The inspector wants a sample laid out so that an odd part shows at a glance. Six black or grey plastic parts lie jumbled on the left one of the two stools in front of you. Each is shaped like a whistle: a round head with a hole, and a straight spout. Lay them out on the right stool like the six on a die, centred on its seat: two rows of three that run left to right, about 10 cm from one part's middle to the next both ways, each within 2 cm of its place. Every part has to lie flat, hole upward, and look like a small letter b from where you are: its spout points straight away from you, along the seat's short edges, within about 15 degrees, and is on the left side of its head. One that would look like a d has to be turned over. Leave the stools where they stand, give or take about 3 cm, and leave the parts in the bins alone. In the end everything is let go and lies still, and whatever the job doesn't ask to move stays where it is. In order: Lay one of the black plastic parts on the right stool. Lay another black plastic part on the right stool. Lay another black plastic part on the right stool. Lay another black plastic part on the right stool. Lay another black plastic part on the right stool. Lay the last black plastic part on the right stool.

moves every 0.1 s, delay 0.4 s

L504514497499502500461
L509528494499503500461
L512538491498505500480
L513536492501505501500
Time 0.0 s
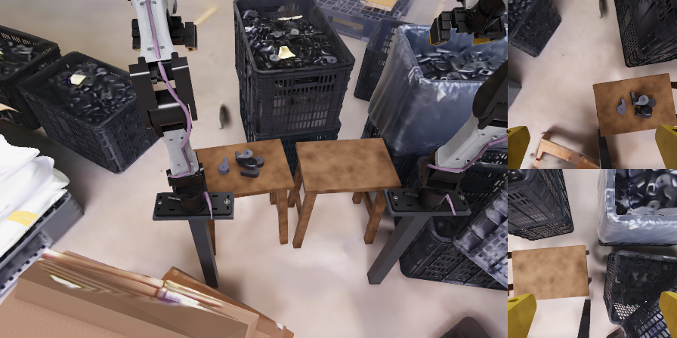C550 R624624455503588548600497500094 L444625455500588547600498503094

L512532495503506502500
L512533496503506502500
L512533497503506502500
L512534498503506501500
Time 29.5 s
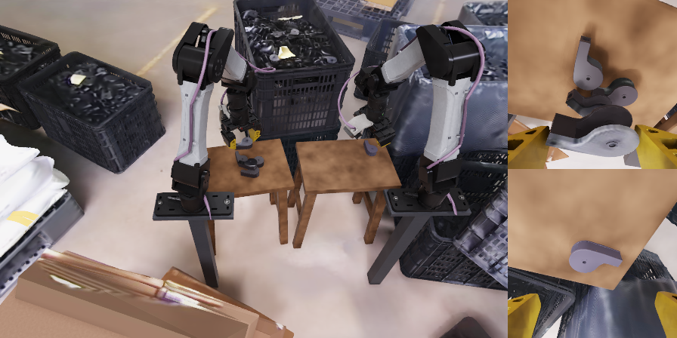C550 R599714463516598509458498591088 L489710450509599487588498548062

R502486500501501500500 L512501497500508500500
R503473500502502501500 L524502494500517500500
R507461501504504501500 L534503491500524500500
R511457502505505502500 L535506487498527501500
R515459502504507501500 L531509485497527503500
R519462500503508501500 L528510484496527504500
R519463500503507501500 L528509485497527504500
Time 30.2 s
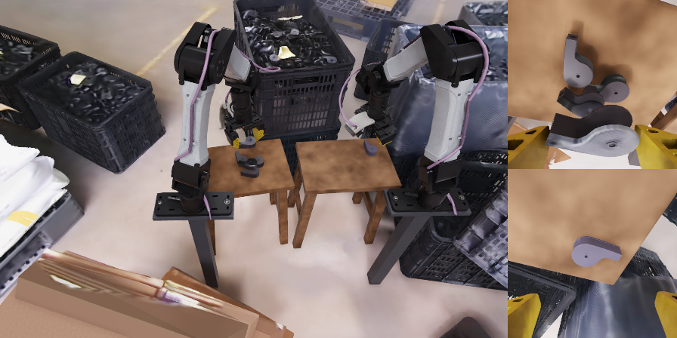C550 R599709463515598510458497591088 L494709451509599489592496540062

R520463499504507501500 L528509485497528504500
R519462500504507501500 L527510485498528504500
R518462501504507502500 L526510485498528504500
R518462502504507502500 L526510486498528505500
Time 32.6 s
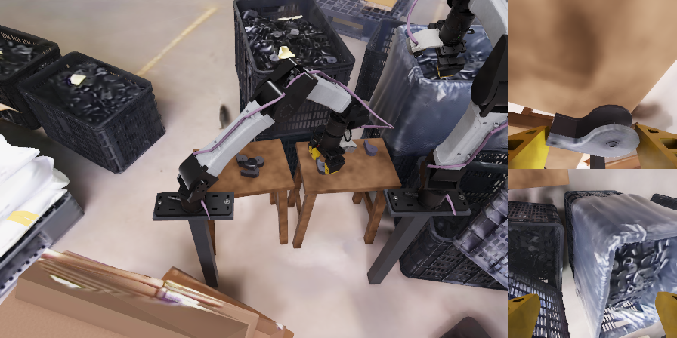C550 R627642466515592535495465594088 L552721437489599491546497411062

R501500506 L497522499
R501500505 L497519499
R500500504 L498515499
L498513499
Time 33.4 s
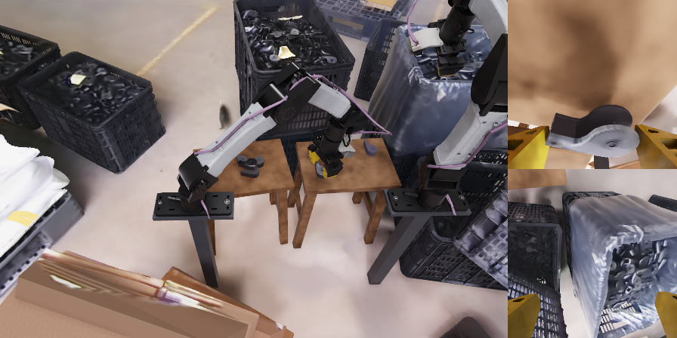C550 R627642467515592536494464593088 L552726438488599491544497410062

hold
hold
hold
L500500500500500500527
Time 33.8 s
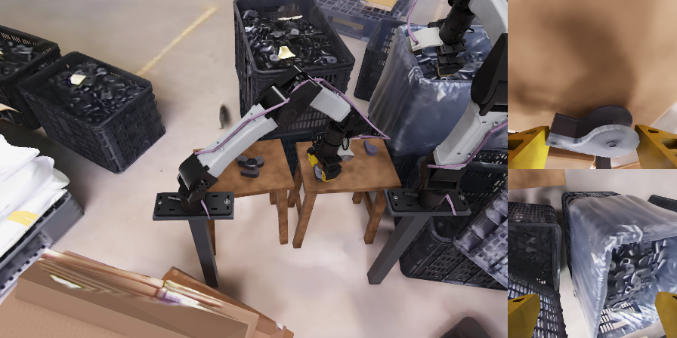C550 R627642467515592536494464593088 L552729437486599491543498410062

L500500500500500500527
L500500500500500500516
hold
hold
hold
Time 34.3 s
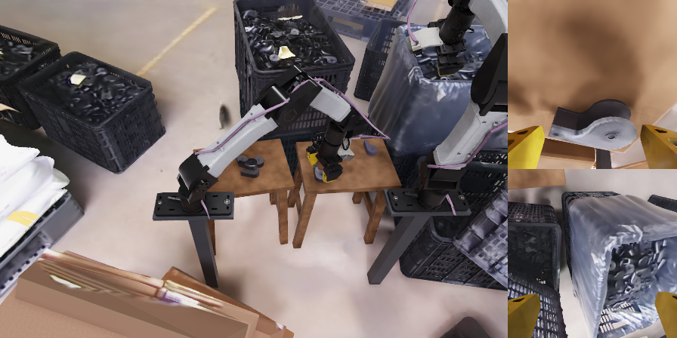C550 R627642467515592536494464593088 L552729437487599492542498409080

L501491500
L502482501
L504468501
L504456501
L498447502501496499500
L491441502503493498500
L479441503505490498500
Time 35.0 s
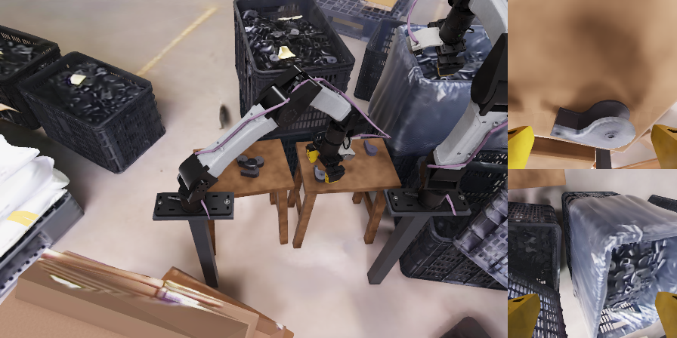C550 R627642467515592536494464593088 L553728438487599492542498409088

L470447503506487498500
L462457504505485498500
L461463508506484497500
R488507497499500501467 L463465511507484496500
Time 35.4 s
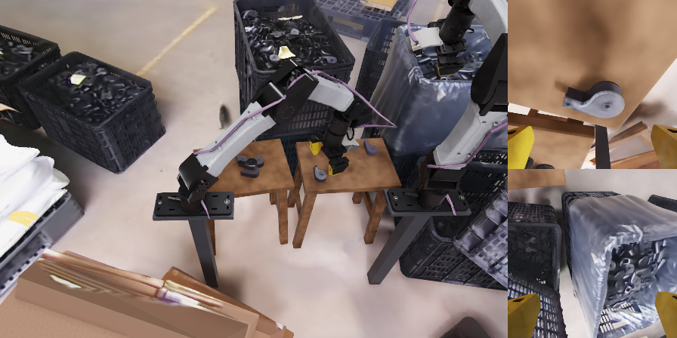C550 R627642467515592536494464593088 L553717438489599493544499410088

R476514494498499501467 L466465511508485495500
R466521492497499502483 L467464510509485494500
R463523490497500502500 L466465509509486495500
R465519490498502503500 L466465509509485495500
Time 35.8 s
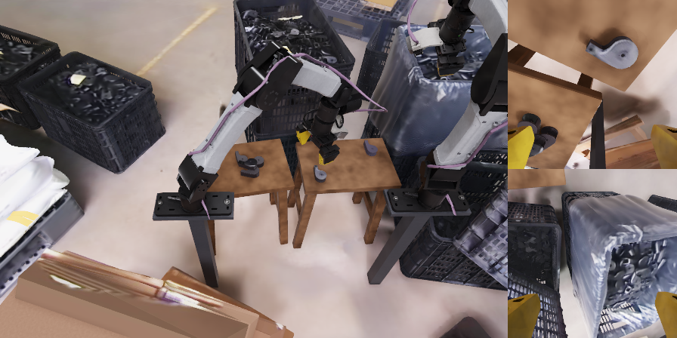C550 R627642468515592536494464593081 L542705438489599496554502416088

R466517491499503503500 L465466509509485495500
R466518491500503503500 L464467509508485495500
R466519491499503503500 L462468508508485496500
R466520491499503502500 L462468507508486496500
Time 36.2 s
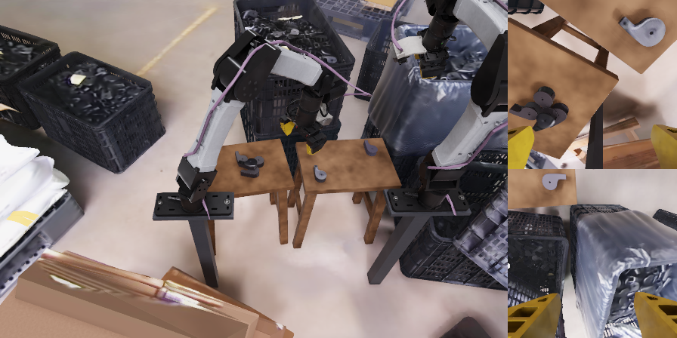C550 R615649466511594532491469595056 L531695441493600501564505423088

R466519492499503503500 L461469505507486496500
R465522492498503502500 L459469504507486497500
R465525493497503502500 L458469503507486497500
R465526493497503502500 L458470502506486498500
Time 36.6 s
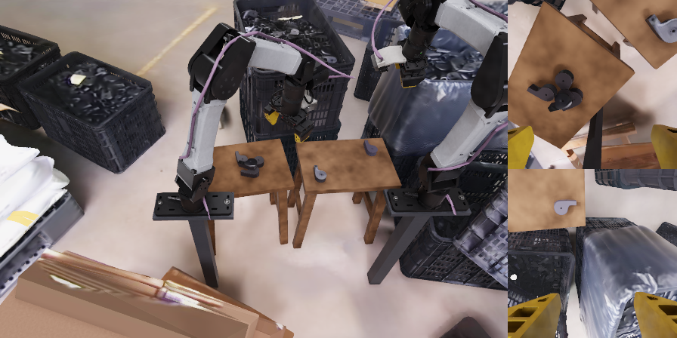C550 R603655463507595529490472595056 L520686443497600508574507433088

R466526492497503503500 L457471501506486498500
R466525492497503503500 L457472501505486498500
R465525492497503503500 L457473499505486499500
R464525492497503503500 L457473499505486499500
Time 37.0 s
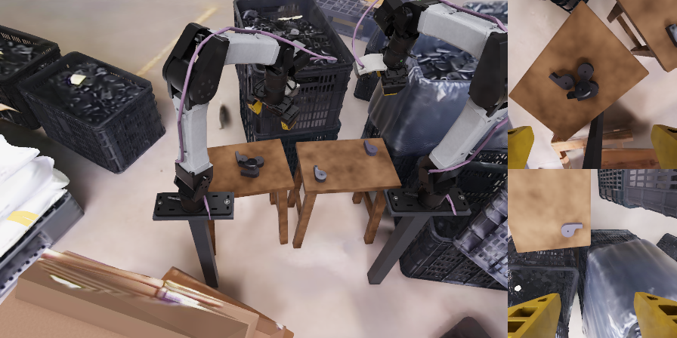C550 R591660460505596527490474596056 L509676446500599515582508444088

R464526491496502503500 L458473498505487499500
R463526491496502503500 L458473499505487498500
R462526491496502504500 L459472499505487498500
R461524491496502504500 L460471500506488498500
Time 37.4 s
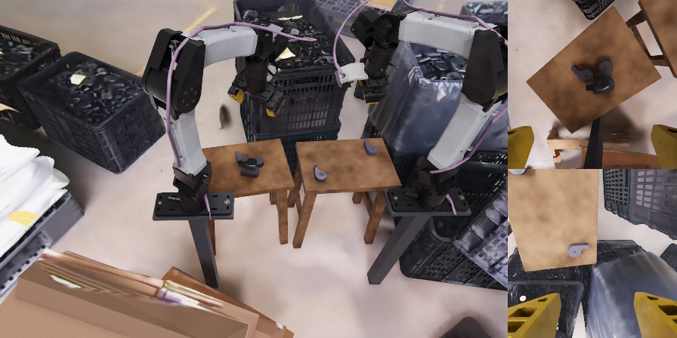C550 R579667459503597524490476597056 L497667448501598521589509456088

R460522492496502505500 L462468501507489497500
R459520492497501505500 L463467502508489497500
R458518493497501506500 L463466502508490497500
R458518493497501506500 L465467501507490497500
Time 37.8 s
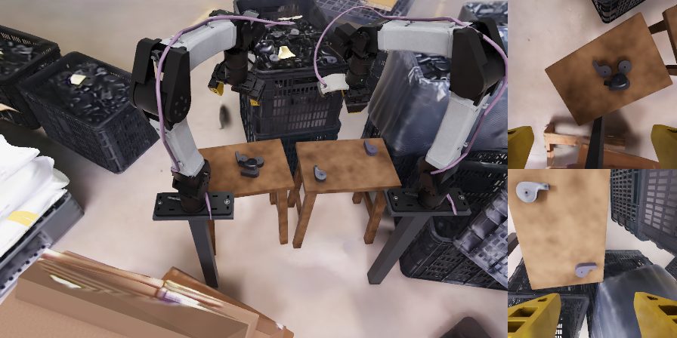C550 R568674456502598520489480597056 L484659449499597525595509470088

R458519493497501506500 L465467501507491496500
R458519493496501506500 L467468500507491496500
R457520492496501505500 L467468500508491496500
R457519492496501505500 L468467500508491496500
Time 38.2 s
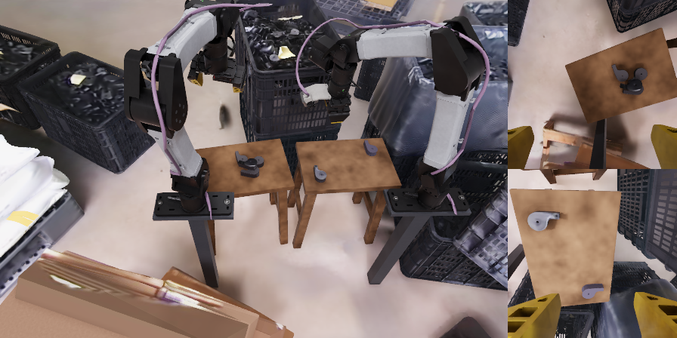C550 R556681453499599516489484598056 L471650451497595531598508484088

R458520491496501505500 L468467500508491496500
R459520490496501505500 L469466501508492496500
R459520490495501505500 L470469501508492496500
R471514492496501504500 L482480501505496497500
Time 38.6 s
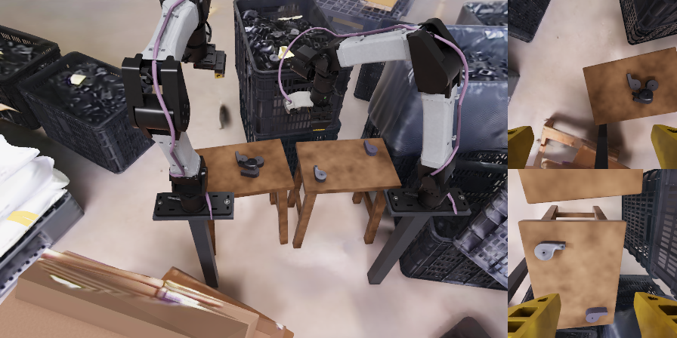C550 R543688452496599513489487598056 L459642453494593536600507498088

R474513492496501504500 L484484501504496497500
R477512492497500503500 L485485501504497496500
R474512493497500503500 L483482502505495496500
R480511493497500503500 L488484501505497497500
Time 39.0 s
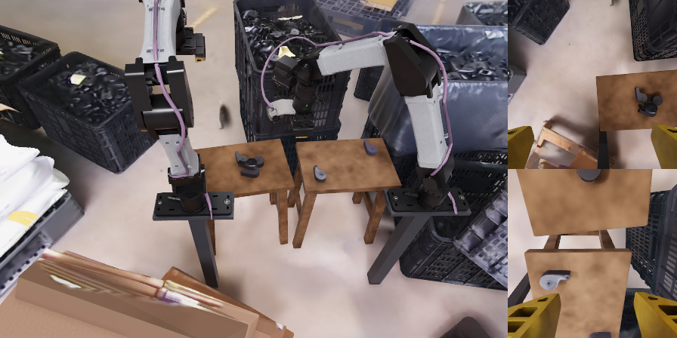C550 R531694450493599510488489599056 L447631453491590542599504511088

R484510493497500502500 L497490501503500498500
R486509494497500502500 L502495500502501498500
R485509494497500502500 L502497500
R487509492497500502500 L502496500503501499500
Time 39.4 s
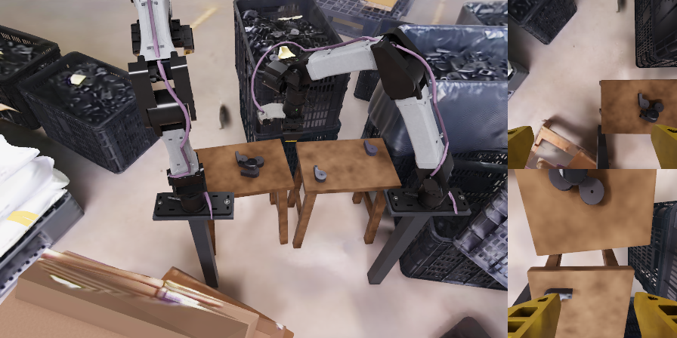C550 R524697449491599508488491599056 L441627454491589544599502517088

R488508492497500501500 L502495501503500499500
R488507494 L501495501503500499500
R488507494 L501495500503500499500
R491508493497500501500 L501495500503500500500
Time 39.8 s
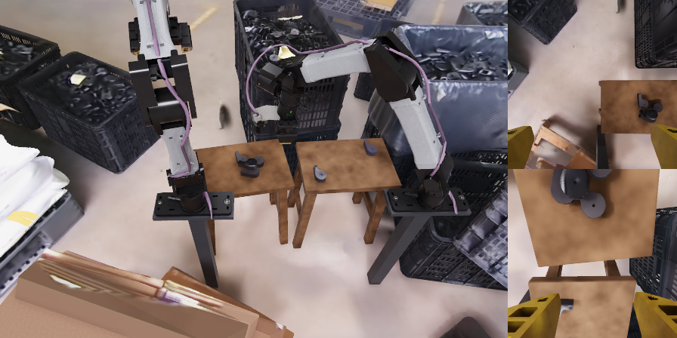C550 R520699448489599507488492599056 L440627454491590543599501517088

R495508493 L500496500
R497506494 L500496500
R497505495 L500497501
R497504495 L499499502
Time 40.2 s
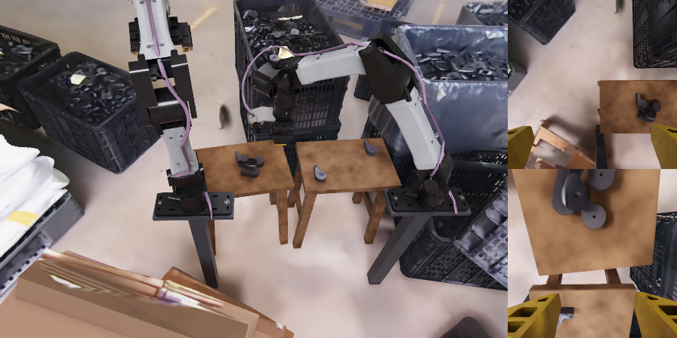C550 R517700448488599507489492599056 L441627454493590544599500517088

R497504495 L499500502
R497504495
R497504496
R498503497
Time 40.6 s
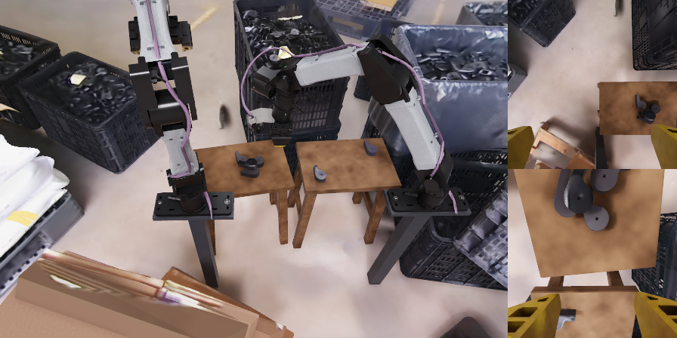C550 R516701447488599506489493599056 L441625454492589546599500517088

R499501499
hold
hold
hold
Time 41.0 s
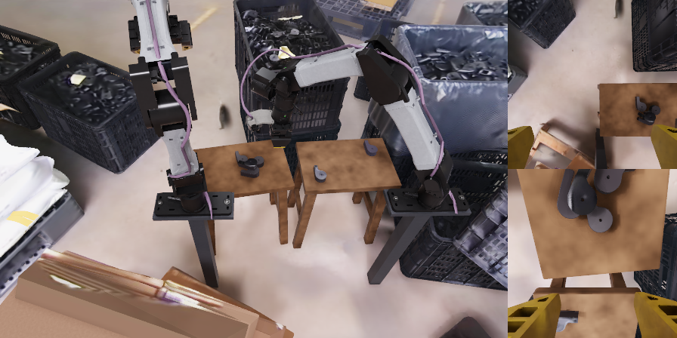C550 R516702446488599504489494599056 L441625454492588546599500517088

R488506498499499501500
R476512495 L500502500
R477511495
R479514492497499501500 L500502500
R483512493497500501500
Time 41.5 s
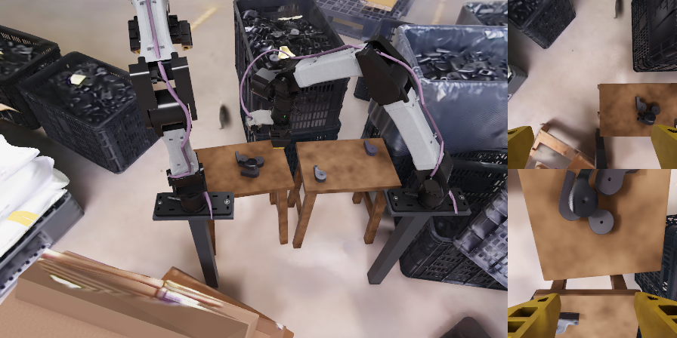C550 R515702446487599504489494599056 L441625454492588546599500517088

R482512496497500501500 L500502500
R488509496 L500502500
R493510495
R497510496
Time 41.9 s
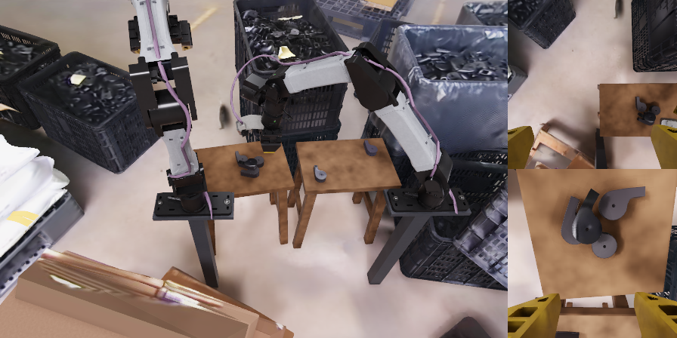C550 R507706445485599503487495599056 L441625454492588546599500517088

R497511497
R498512498498500499500
R497511498
R496509498
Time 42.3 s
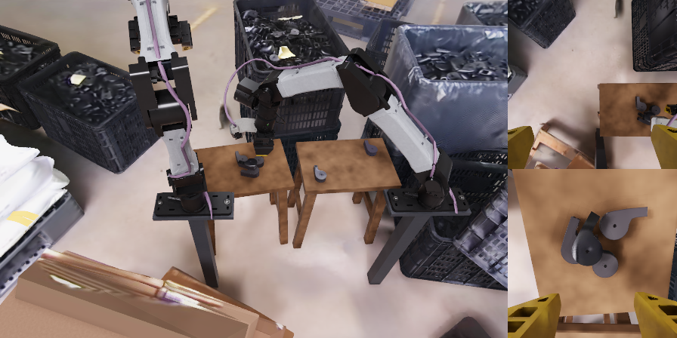C550 R502709444483599502487496599056 L441626454492588546599500517088

R495508499
R495507499
R497505499
R498504499
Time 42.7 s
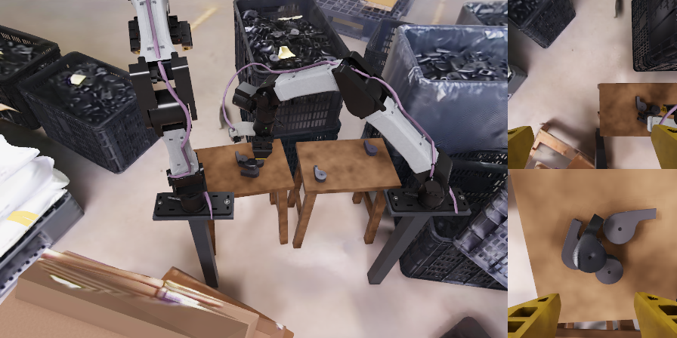C550 R501712444484599500487498599056 L441626454492588546599500517088

R499502500
hold
hold
hold
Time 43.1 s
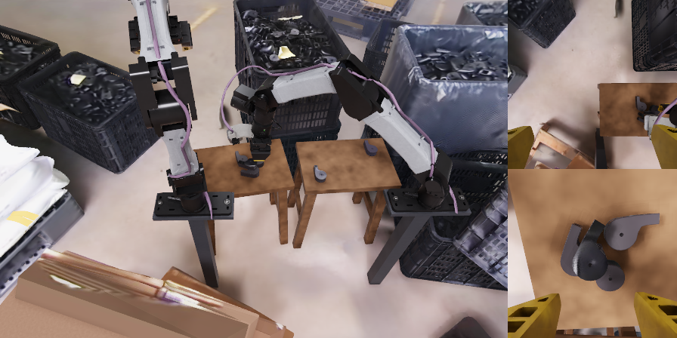C550 R500714443484599500487498599056 L441626454492588546599500517088

hold
hold
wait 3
R497507497
R495514494
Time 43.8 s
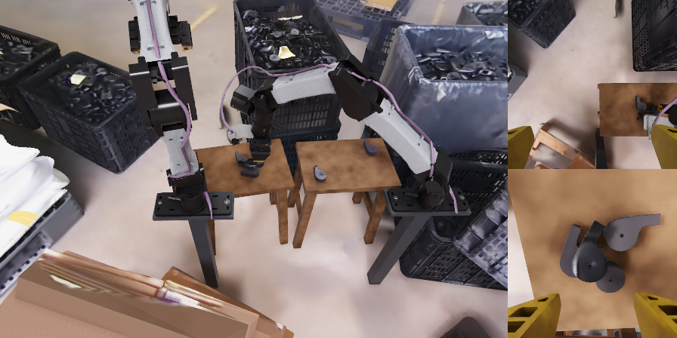C550 R500715443484599500487498599056 L441626454492588546599500517088

R494520493
R495521495
R496517499500501501500
R497510502
R497506503
R498507502
R499510501
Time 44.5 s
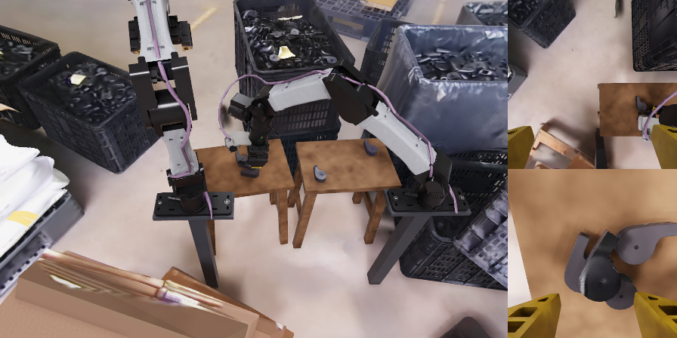C550 R499721441485599499486499599056 L441626454492588546599500517088

R500510501
R500509501
R498508501
R498505501
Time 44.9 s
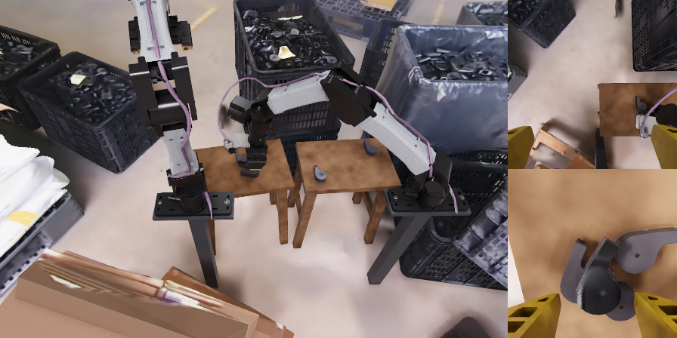C550 R497723441483599500487498599056 L441626454492588546599500517088

R498503501
hold
hold
hold
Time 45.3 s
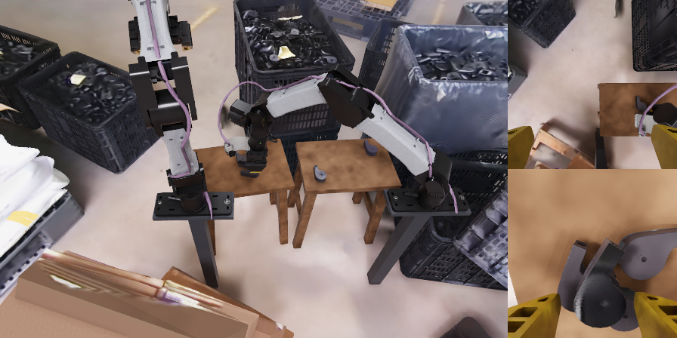C550 R497726441484599499487499599056 L441626454492588546599500517088

R500500500500500500474
R500500500500500500474
R500500500500500500486
R500500500500500500494
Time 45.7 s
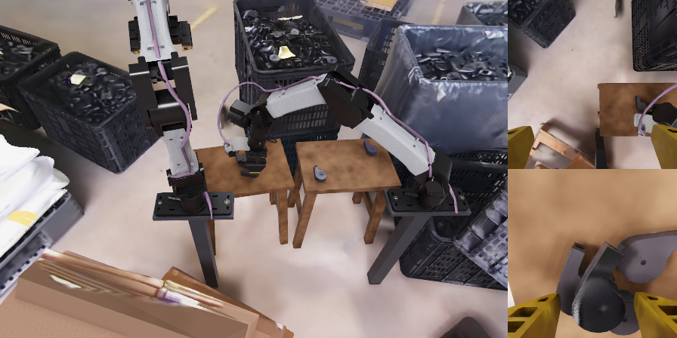C550 R497726441484599500487498599056 L441626454492588546599500517088

R500500500500500500494
R500500500500500500495
R500489500500500500505
R500478500
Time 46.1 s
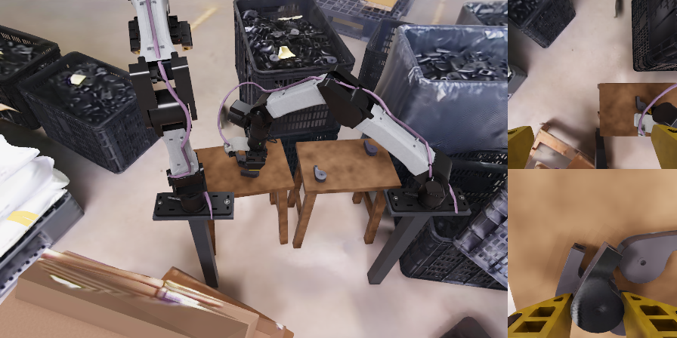C550 R497727441484599500487498599036 L441626454492588546599500517088

R501459500
R501442500
R499445501
R497452502501500503500
R498465501501500503500
R501477500
R502480500
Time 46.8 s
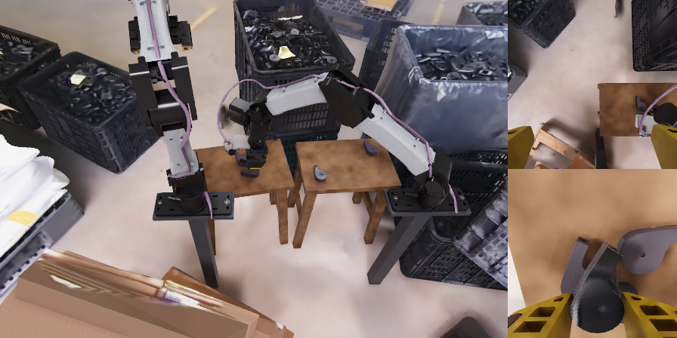C550 R498722441486599498487500599036 L441626454492588546599500517088

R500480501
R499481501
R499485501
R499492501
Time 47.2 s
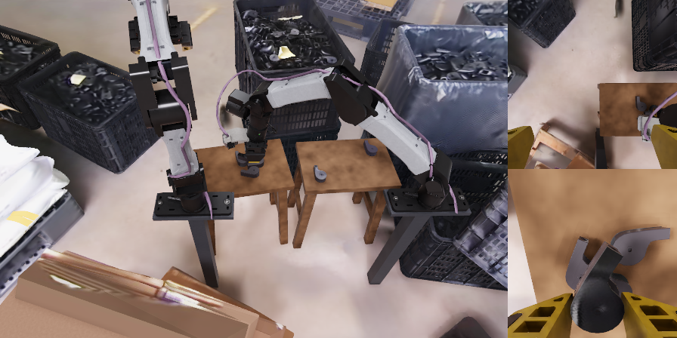C550 R497717441485599499487499599036 L441626454492588546599500517088

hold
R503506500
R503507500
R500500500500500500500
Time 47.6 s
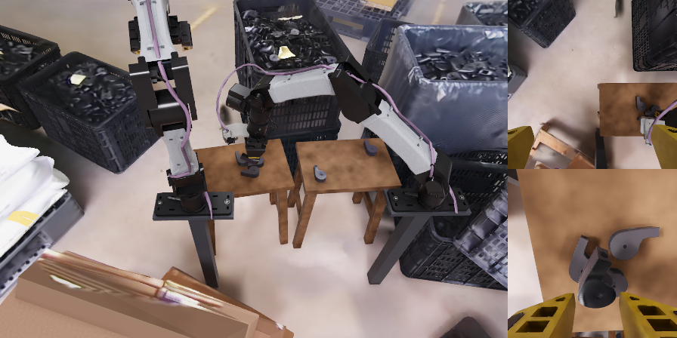C550 R497711441483599499487498599032 L441626454492588546599500517088

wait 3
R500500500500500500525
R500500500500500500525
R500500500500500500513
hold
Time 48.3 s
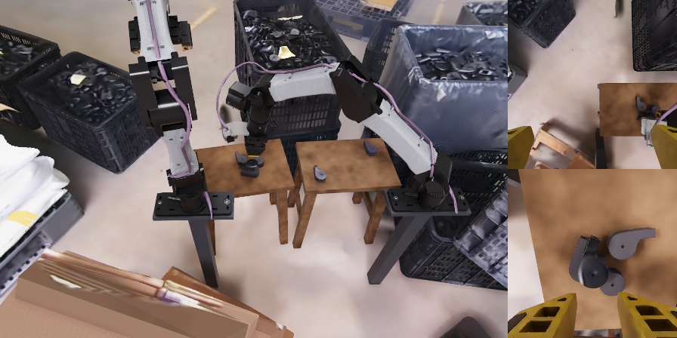C550 R496710441482598500487498599031 L441626454492588546599500517088

hold
hold
R503510500
R507521499500499499500
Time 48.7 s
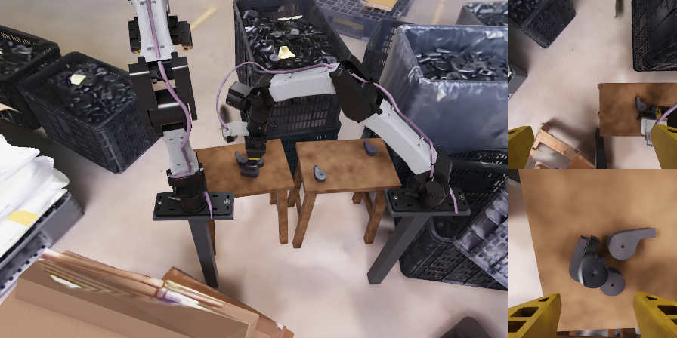C550 R496710441482598500487498599055 L441626454492588546599500517088

R507529500
R501528501501498501500
R496523503502498502500
R495524503501498502500
R497527502
R500530501
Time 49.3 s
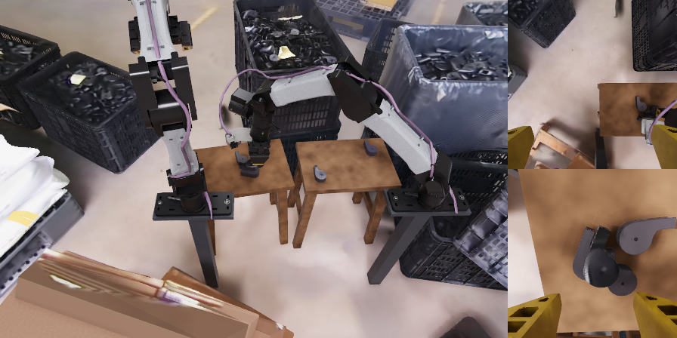C550 R500715440485599498487500599055 L441626454492588546599500517088

R501532499499498498500
R502529499499498497500
R501528499500498498500
R500525500
